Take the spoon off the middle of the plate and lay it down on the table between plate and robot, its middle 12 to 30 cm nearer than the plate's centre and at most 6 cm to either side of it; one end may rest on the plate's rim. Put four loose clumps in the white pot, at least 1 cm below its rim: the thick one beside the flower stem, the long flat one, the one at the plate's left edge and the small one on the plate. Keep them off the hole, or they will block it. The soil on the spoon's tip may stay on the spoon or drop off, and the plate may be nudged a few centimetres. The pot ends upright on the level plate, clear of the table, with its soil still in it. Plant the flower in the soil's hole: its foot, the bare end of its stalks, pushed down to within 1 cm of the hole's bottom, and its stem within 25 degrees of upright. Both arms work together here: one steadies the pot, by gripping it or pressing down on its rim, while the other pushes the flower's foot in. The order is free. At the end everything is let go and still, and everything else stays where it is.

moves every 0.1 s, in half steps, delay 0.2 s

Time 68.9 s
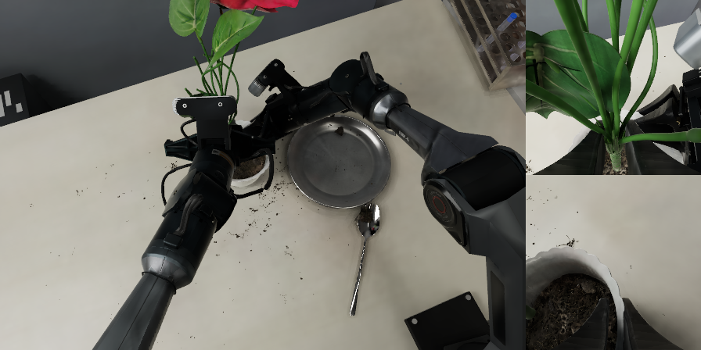C567 R491671343426567502540542582008 L485649335505562578600494499014

hold
hold
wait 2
L500508500
L500514500499500498490
L499520498500498496490
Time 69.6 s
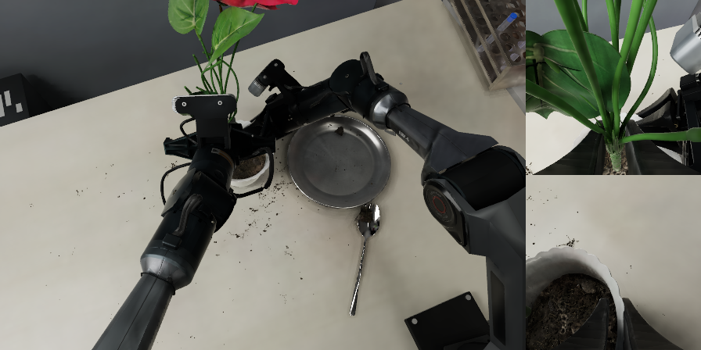C567 R491671343426567502540542582008 L485648335505561579600494499014

L498526496497498495490
L498528496497498493490
L499528498497498495490
L499530498497498495490
L498532496497498495490
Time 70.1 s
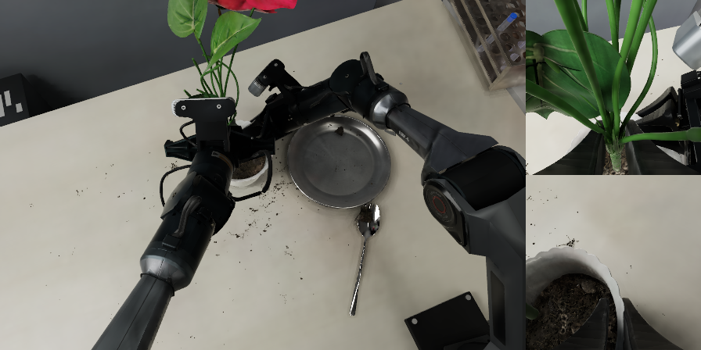C567 R491671343426567502540542582008 L485649335506560579600492498014

L498536496
L497538497
L497538499
L498540496
L500542496495498498490
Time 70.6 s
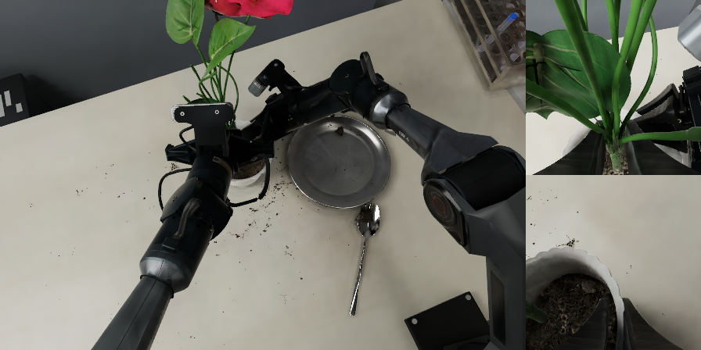C567 R491671343426567502540542582008 L485652335507559580599490498014

L500542496495498498490
L502542495495498498490
L504542494494500501490
L503542492494500501490
L505542491
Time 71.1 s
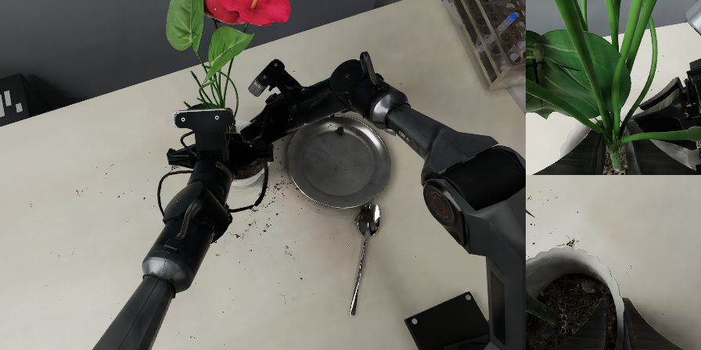C567 R491671343426567502540542582008 L485655334508559581599489499014

L505542491
L506542493
L506542493
L507544490
L507544490
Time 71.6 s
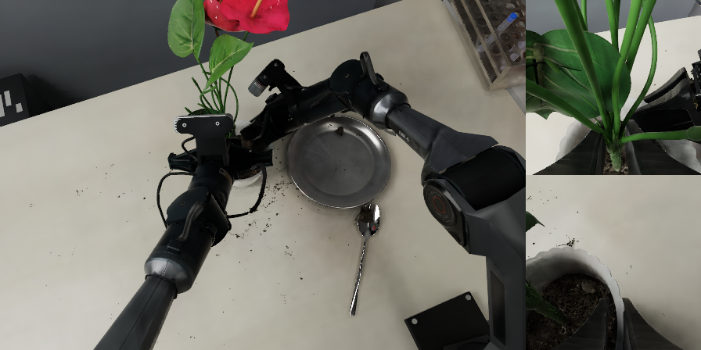C567 R491671343426567502540542582008 L485658334507559580599490498014

L508544490495498498490
L507544490494498501490
L507546490494498501490
L507544490494498501490
L506544489494498501490
